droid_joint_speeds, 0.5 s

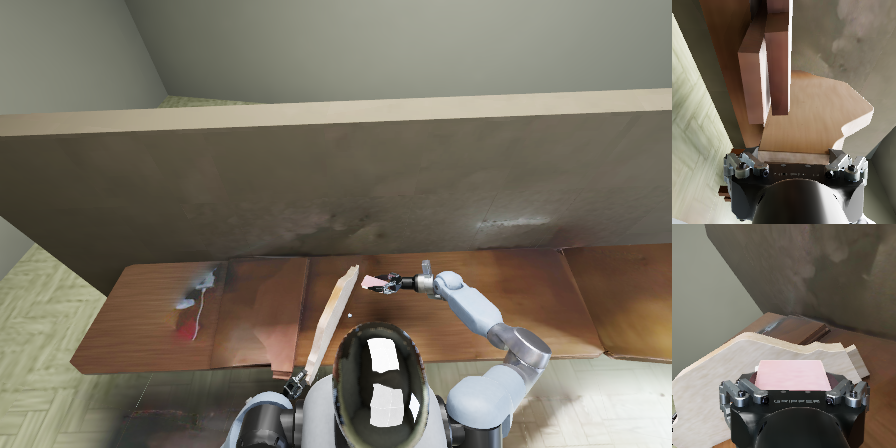R joints -18 45 -34 66 68 -15 -52, 539 -79 155, 22 93 -31, 76 -36 -54, 91. L joints 91 -51 -7 -76 -96 18 62, 241 170 43, 69 -72 2, 1 4 100, 87. Camera -85 52 1346, 62 0 -79, -3 -100 -2

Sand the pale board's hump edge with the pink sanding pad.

[-0.25, -0.07, -0.08, 0.25, -0.48, 0.66, 0.47, 0.52, 0.00, 0.00, 0.00, 0.00, 0.00, 0.00, 0.00, 0.55]
